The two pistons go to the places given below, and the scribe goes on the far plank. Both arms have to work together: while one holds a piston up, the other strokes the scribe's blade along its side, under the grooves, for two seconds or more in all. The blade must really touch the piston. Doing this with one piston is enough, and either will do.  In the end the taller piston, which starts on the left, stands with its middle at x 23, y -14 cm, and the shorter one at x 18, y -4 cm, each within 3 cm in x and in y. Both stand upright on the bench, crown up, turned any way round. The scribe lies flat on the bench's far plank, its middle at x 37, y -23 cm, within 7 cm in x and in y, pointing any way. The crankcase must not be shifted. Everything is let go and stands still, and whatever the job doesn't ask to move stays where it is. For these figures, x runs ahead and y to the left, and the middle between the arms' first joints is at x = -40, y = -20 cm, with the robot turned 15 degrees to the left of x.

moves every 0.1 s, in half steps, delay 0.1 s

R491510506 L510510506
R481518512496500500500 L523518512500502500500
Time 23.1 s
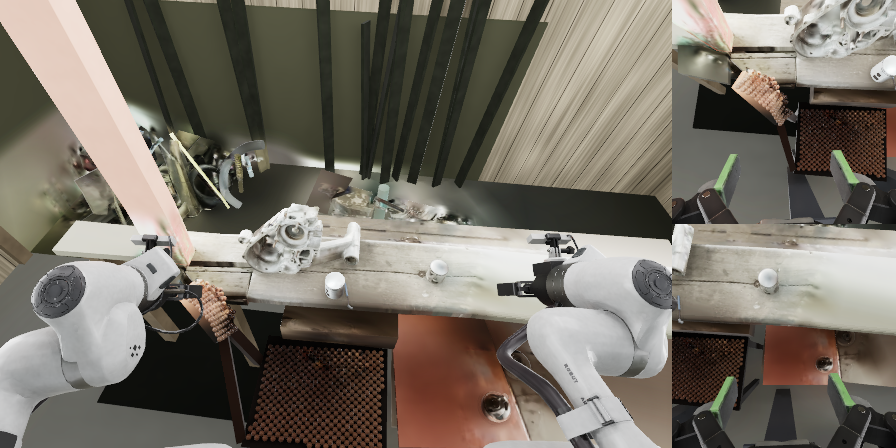C549 R611676352499588548600500502091e601630202 L410674349500587549600500500091e429632200

R463536524493498500493 L543534525500506500500
R448548538490498501493 L563546535503508499500
R442554546488498500495 L573550542501508498500
R439560551486500500494 L579556543501506498500
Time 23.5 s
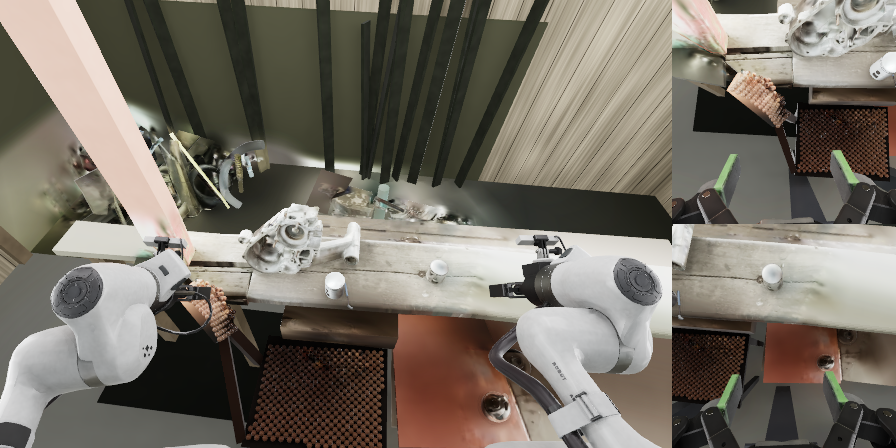C549 R607680354499589545600500503084e601628205 L415678351501587549600501497091e428630201

R439562556486500500494 L578556545501506498500
R436562556486500500495 L580558546502506497500
R451544547490500501500 L563542535
R450542549489500502493 L563544535500504496500
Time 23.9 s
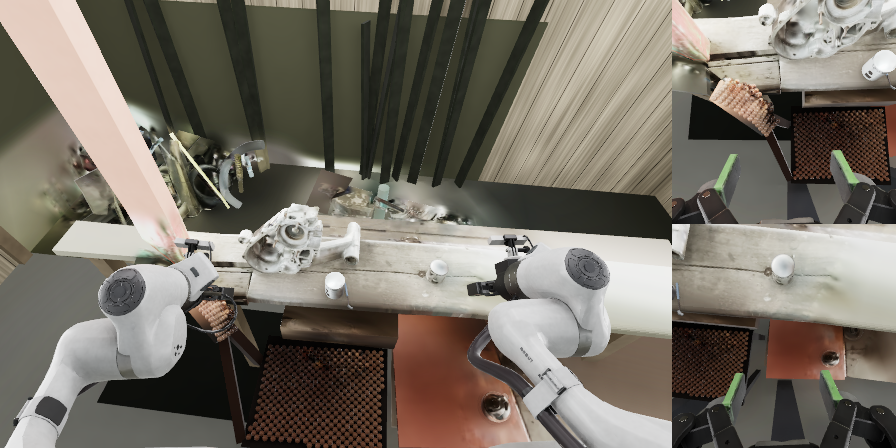C549 R598689359499592539600499504078e602620214 L425687357502587550600502492091e425625206

R446542551489500502494 L566544537500506496500
R440548554487500501494 L575550543500506496500
R448540548490500501500 L563542535499504497500
R446544551487500501494 L565546536499506497500
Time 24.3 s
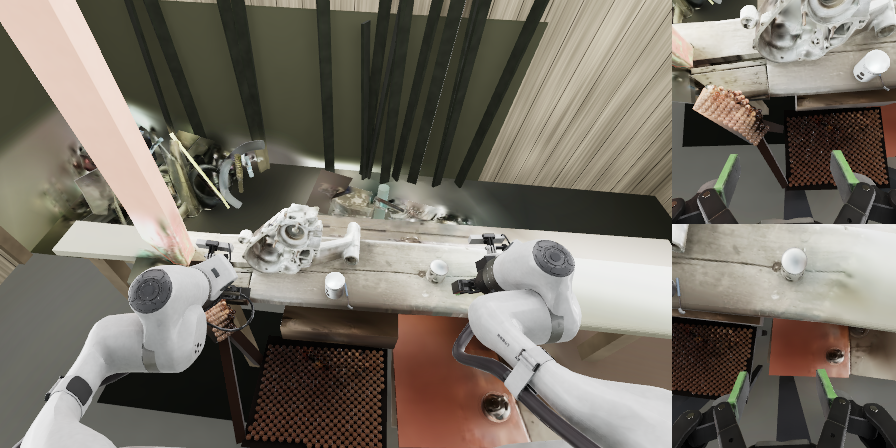C549 R591696363499594535600499506071e602614224 L433693361505587550599502488091e423620213

R445546553487502501494 L568548538499508497500
R437552557487500501500 L576552544500512496500
R447542549489500502500 L563542535499508494500
R443546552489500502493 L566546537499510494500
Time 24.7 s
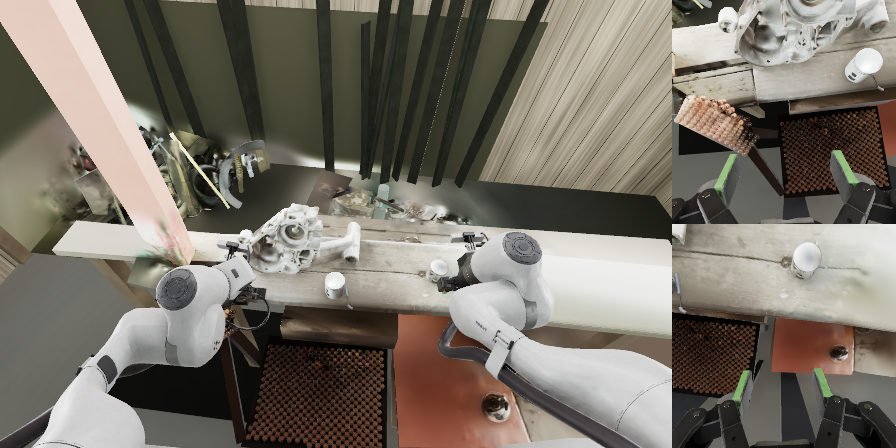C549 R584703368500596530600498507065e600609236 L441700366507586550598502483091e423614222

R441548552489502502493 L569546541499510497500
R434554555487502501495 L579548548499512497500
R446544548489502502500 L566538542499510497500
R443546552489500502494 L569542544498510496500
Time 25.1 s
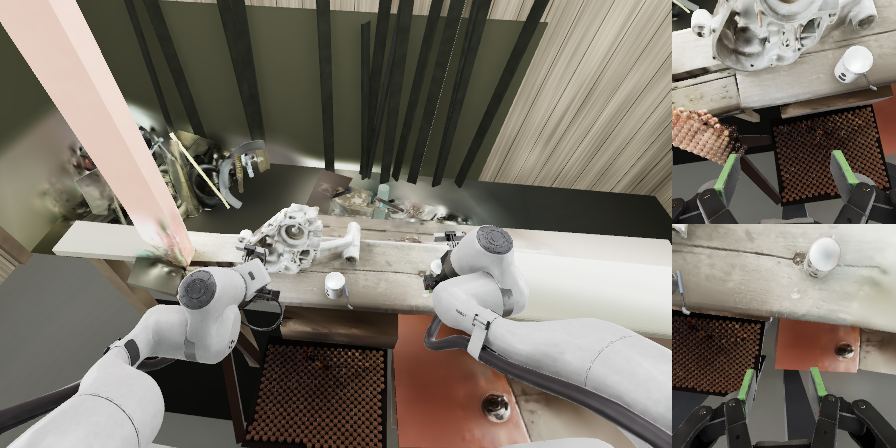C549 R577710373500597524600498507058e599605248 L450707370510586549597502477091e422609233

R442550553489500502494 L572544548500510496500
R435554558487500501500 L579550550500512496500
R447544549490500501500 L565540544499510497500
R445548553490500501494 L566544545499510497500
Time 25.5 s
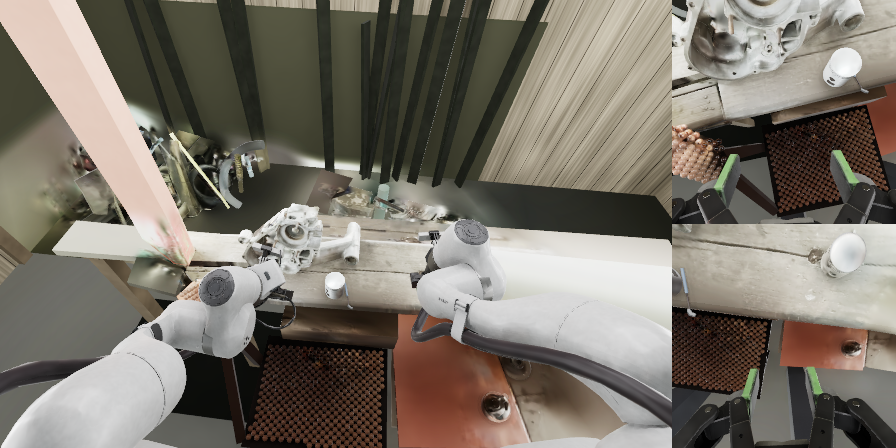C549 R570717378499598519600499509052e597604261 L458714374513586549596501472091e424605246

R446552556489500498494 L569546548502510497500
R439558558489500498500 L578550552502512497500
R449546550491500499500 L565542544501510498500
R446550551489500498494 L566546545501510498500
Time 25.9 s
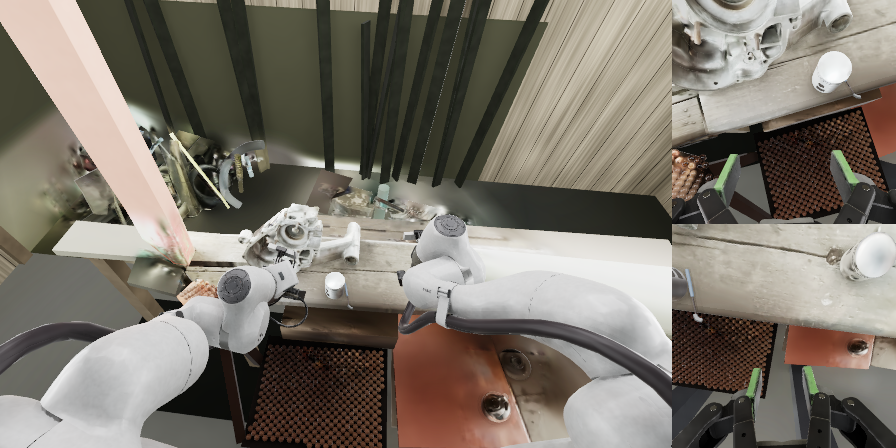C549 R562724383499599513600500509046e595605274 L467720379516586548594500467091e427604259

R447552554489500498494 L569546548504510498500
R440556557488500497495 L578550552507512497500
R451546547489500498500 L565542544504510498500
R452548545488500497494 L565546546504510498500
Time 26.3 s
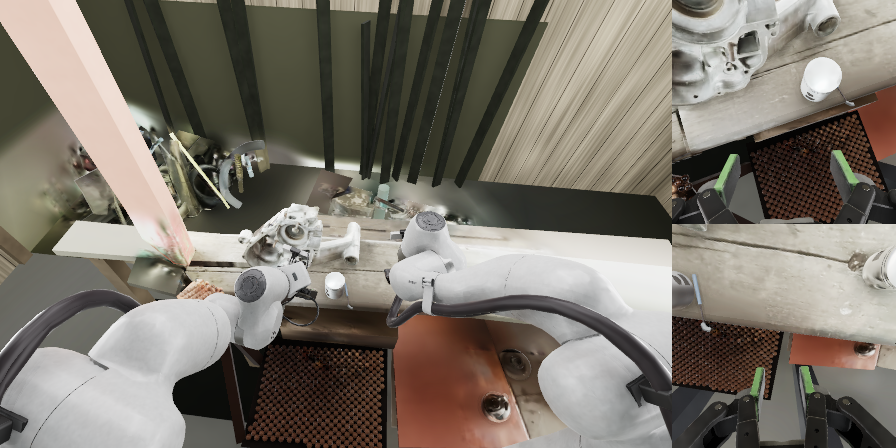C549 R555732388498600509599501510040e593608286 L475727383519585548593500463091e431605272

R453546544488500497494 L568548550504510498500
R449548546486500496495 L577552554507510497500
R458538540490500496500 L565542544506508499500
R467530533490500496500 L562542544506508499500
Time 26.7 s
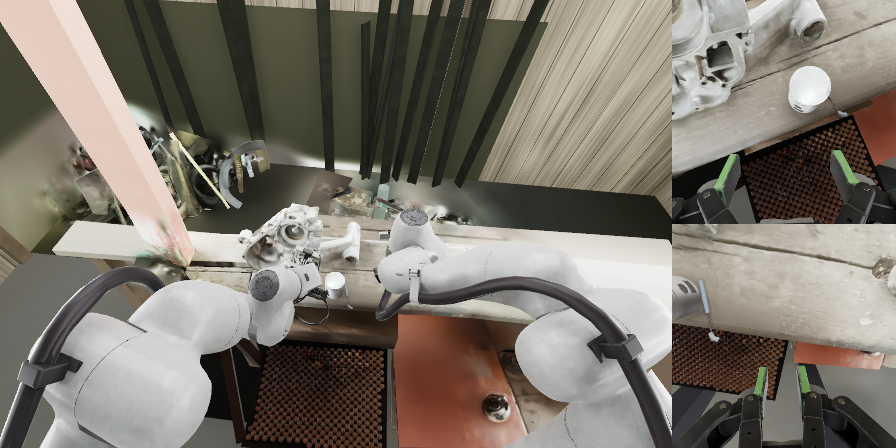C549 R548738393498600504599501511034e590612296 L484734388523584549591499459091e436608283

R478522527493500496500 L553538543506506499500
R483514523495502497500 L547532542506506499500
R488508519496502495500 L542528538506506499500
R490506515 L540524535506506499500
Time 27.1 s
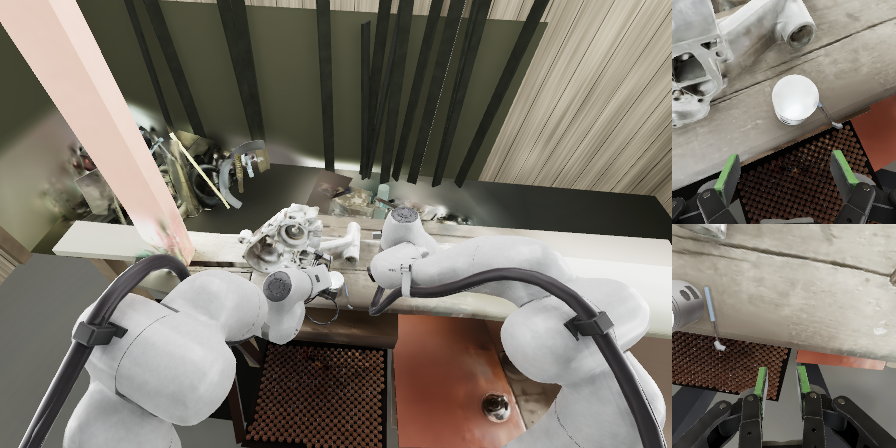C549 R544742396498600502599502512034e589616302 L490740392524584549590499456091e441612292

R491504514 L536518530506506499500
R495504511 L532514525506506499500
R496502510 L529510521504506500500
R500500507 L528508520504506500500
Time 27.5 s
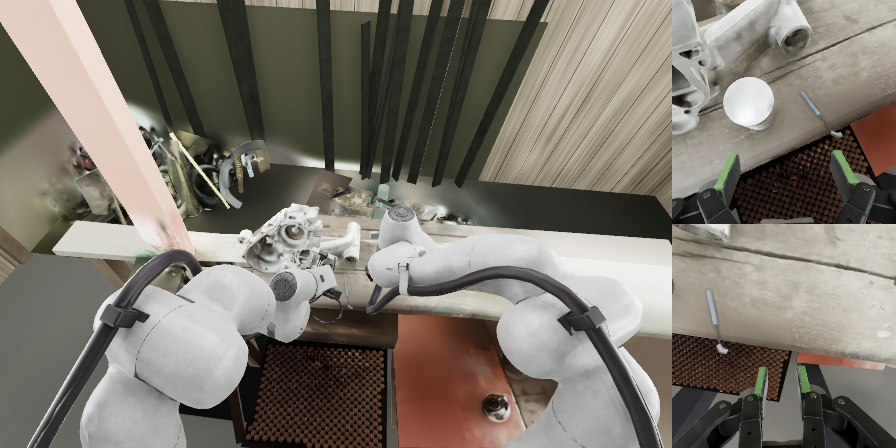C549 R543743396499600501599501512034e588617304 L494743394525583549589499455091e443614296

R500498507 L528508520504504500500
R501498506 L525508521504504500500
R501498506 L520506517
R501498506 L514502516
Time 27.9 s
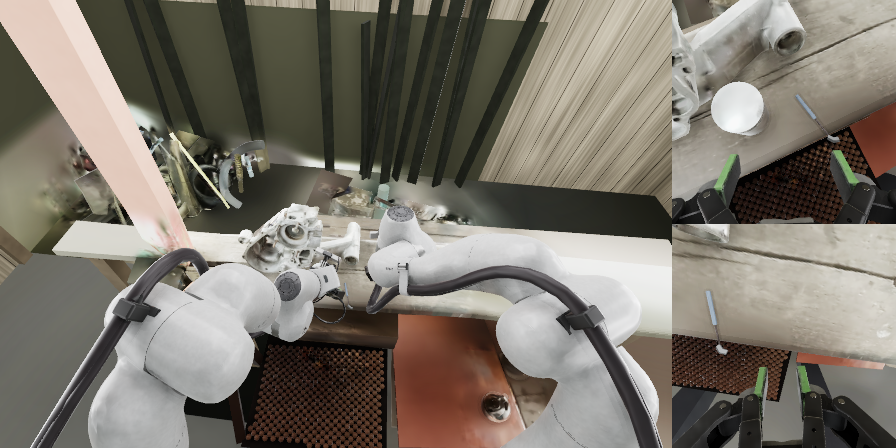C549 R543743397499600501599501512034e588617304 L497745395526583549589500454091e445616299

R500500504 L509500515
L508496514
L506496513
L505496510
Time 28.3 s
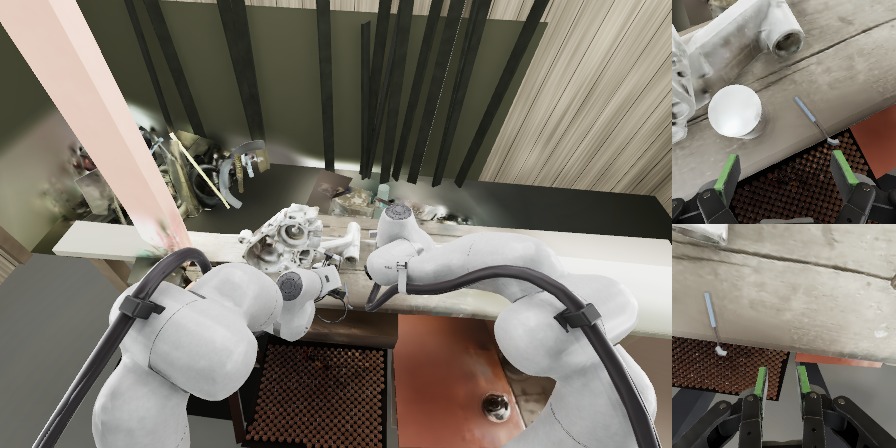C549 R543743397500600500599500511034e588617305 L497745396526583550588500453091e446617300

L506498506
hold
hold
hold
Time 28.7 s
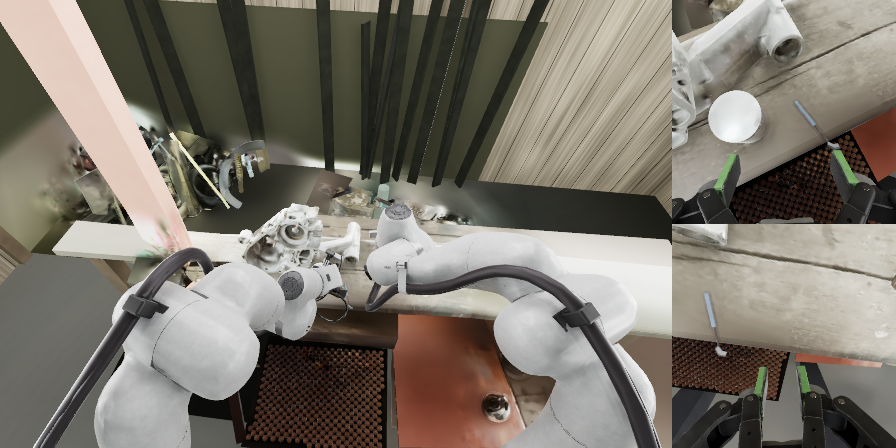C549 R543743397500600500599500511034e588617305 L498745397527582550588501453091e446617300

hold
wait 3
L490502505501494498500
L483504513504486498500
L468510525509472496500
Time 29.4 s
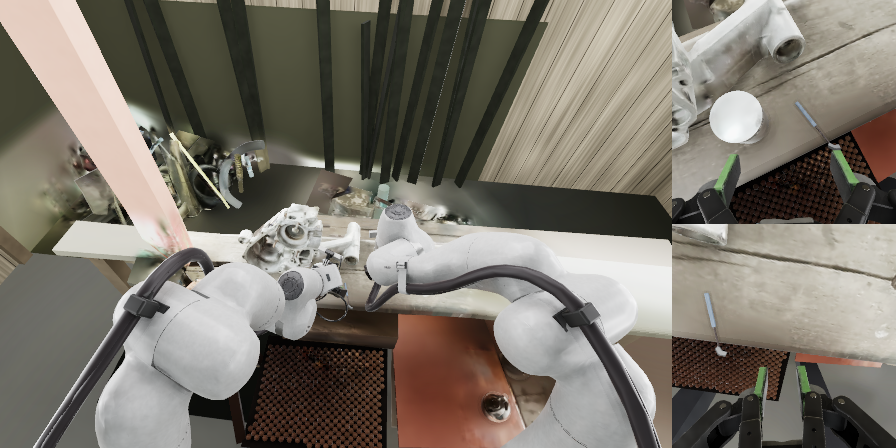C549 R543743397500600500599500511034e588617305 L498745398526582551589500454091e447617300

L458516533513462494500
L461526539515456495500
L464534546514454497500
L482550558509456496500
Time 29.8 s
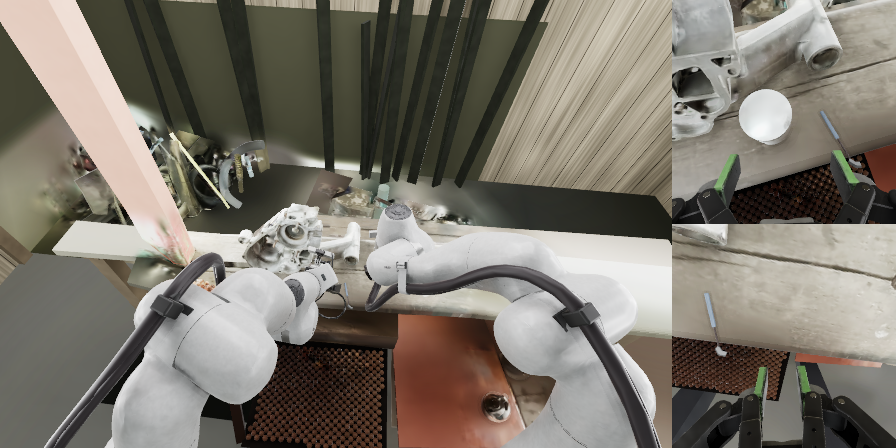C549 R543743397500600500599500511034e588617305 L491746402517578560596500472091e454620300

L500562567507462497500
L511554561506472499500
L511558564504480498500
L511562564502484497500
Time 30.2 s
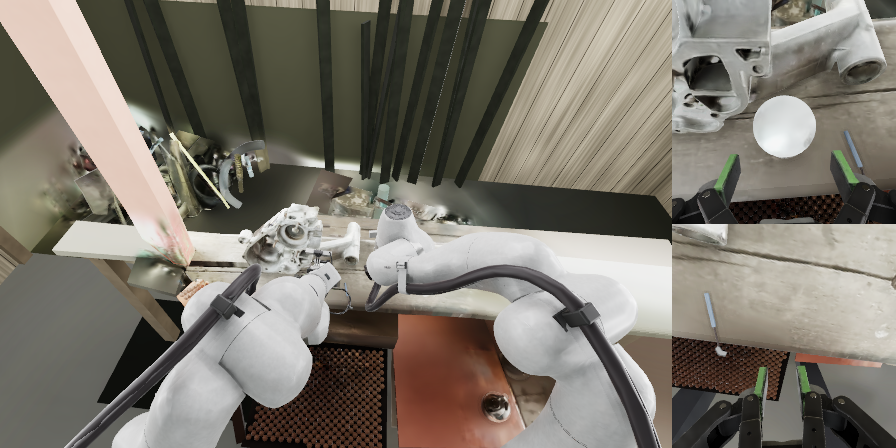C549 R543743397500600500599500511034e588617305 L489753409506576565599502489091e466629303

L507556556500488496500
L502548549499490494500
L502532534499492494500
L502518523497494493500
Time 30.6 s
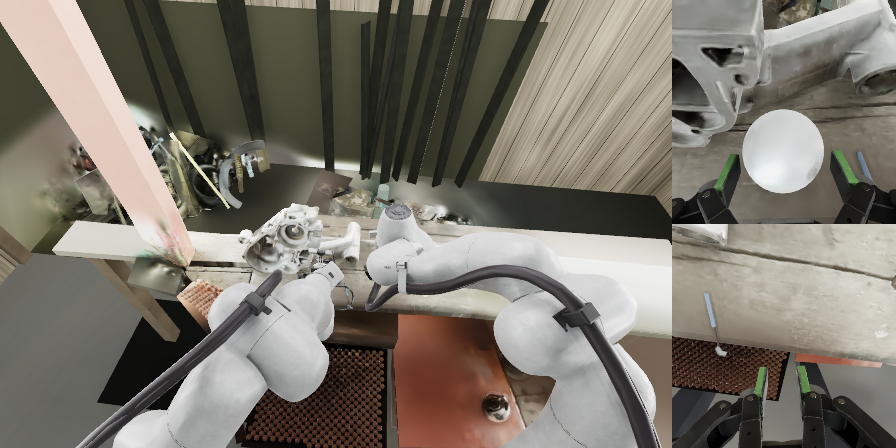C549 R543743397500600500599500511034e588617305 L490760415503575566600503493091e472637307

L504508512497496493500
L503504507497496493500
L502504504497496493500
L502504504497496493500
